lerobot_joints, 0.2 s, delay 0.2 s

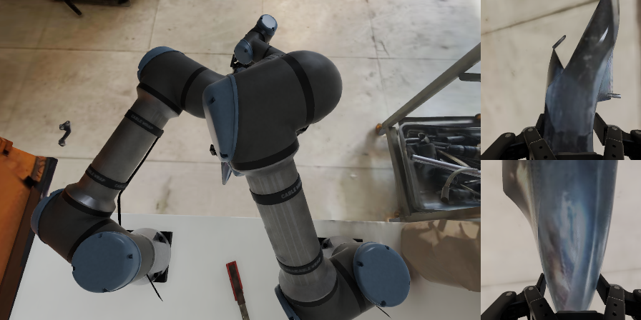R joints 117 -36 117 -171 -90 33, 389 71 38, 0 1 -100, -11 -99 -1, 70. L joints 59 -11 41 -112 -74 -26, 808 31 59, 3 31 -95, -11 -94 -31, 68. Camera 56 4 1019, 31 2 -95, 4 -100 0
{"right_j1.pos": 117.1, "right_j2.pos": -36.0, "right_j3.pos": 117.0, "right_j4.pos": -171.2, "right_j5.pos": -89.8, "right_j6.pos": 33.1, "right_grip.pos": 80, "left_j1.pos": 58.6, "left_j2.pos": -10.9, "left_j3.pos": 41.0, "left_j4.pos": -111.8, "left_j5.pos": -73.5, "left_j6.pos": -26.2, "left_grip.pos": 78}

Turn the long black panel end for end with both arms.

{"right_j1.pos": 117.1, "right_j2.pos": -34.8, "right_j3.pos": 116.6, "right_j4.pos": -172.0, "right_j5.pos": -89.8, "right_j6.pos": 33.1, "right_grip.pos": 35, "left_j1.pos": 58.5, "left_j2.pos": -10.2, "left_j3.pos": 40.6, "left_j4.pos": -112.3, "left_j5.pos": -73.5, "left_j6.pos": -26.4, "left_grip.pos": 34}
